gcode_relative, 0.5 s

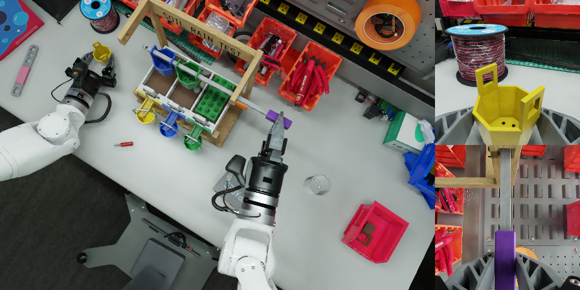R 696 -146 290, 97 23 0, 0 0 100, 18. L 711 412 26, 92 22 -31, 23 -97 -1, 49. Camera 488 -102 921, 16 8 -98, 47 -88 0

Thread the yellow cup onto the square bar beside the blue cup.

T1 G91 G1 X0.0 Y0.0 Z0.0 A0.0 B0.0 C0.0 S0.0
T2 G91 G1 X1.2 Y-3.1 Z-2.6 A0.0 B-0.2 C16.5 S39.4
